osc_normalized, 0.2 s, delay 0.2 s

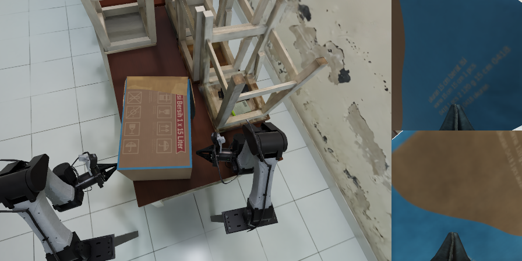R 296 -166 181, 29 94 -17, 77 -33 -55, 0. L 298 194 177, 39 -90 -19, -71 -42 57, 0. Camera 46 -36 1065, 37 -14 -92, -18 -98 7

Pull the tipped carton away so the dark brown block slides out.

[-0.005, 0.010, -0.084, -0.045, -0.063, 0.028, 1.00, -0.008, -0.009, -0.091, 0.049, -0.051, -0.032, 1.00]
